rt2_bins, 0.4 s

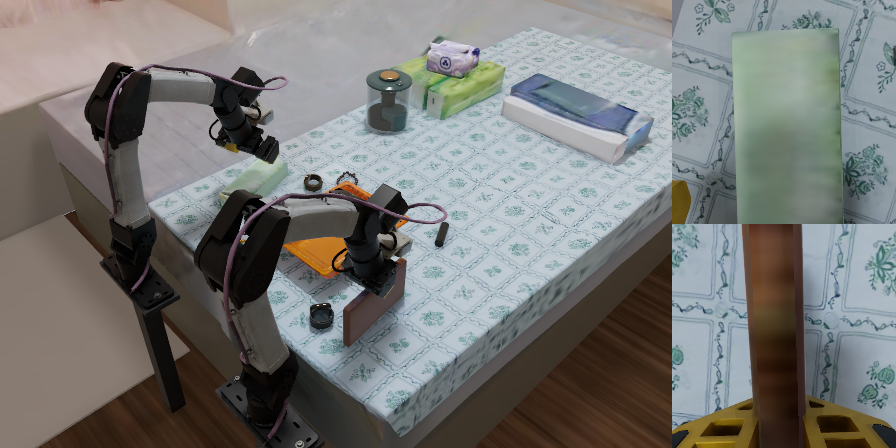R 295 -201 90, 31 4 -95, 13 -99 1, 13. L 382 314 113, 40 14 -91, 32 -95 0, 94. Camera -325 -769 943, 52 57 -64, 74 -67 0

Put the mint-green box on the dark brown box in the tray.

0 131 130 160 132 130 127 255 129 129 98 122 145 128 1
